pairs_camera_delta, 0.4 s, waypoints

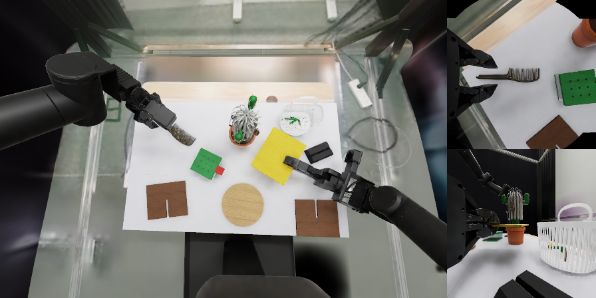R 211 39 638, -89 -44 12, 3 20 98, 4. L -228 -106 689, 3 19 98, -58 81 -14, 42. Camera 729, -3 -19 -98

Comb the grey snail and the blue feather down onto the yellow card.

R: position x=+0 y=+0 z=+0 rotation rx=+0.1 ry=+0.0 rz=+0.0 grip=-4 | L: position x=+2 y=+15 z=+64 rotation rx=+0.2 ry=+0.2 rz=+0.5 grip=+1
